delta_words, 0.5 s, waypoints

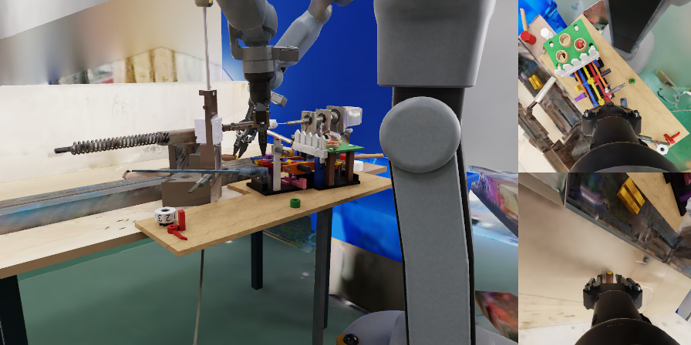R -76 280 1367, -38 89 -23, -38 -38 -84, 38. L 10 190 948, 5 99 9, -2 9 -100, 0. Camera 307, 0 25 97, 100 0 0

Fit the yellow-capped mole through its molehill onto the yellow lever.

R left 6 down 6 near 3 tipaway 0 close 38 L right 0
